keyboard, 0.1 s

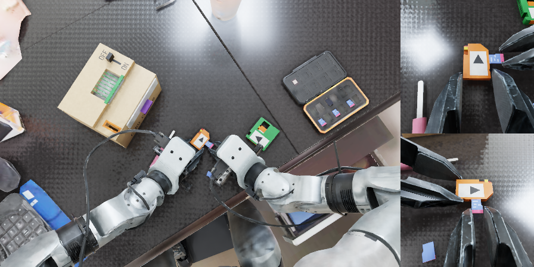R 21 700 115, -65 53 54, 64 0 77, 9. L -22 702 116, 53 54 65, 78 0 -63, 25. Camera 720, -1 98 20, 100 1 0

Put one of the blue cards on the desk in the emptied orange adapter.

R> a1 w1 x9 L> x25
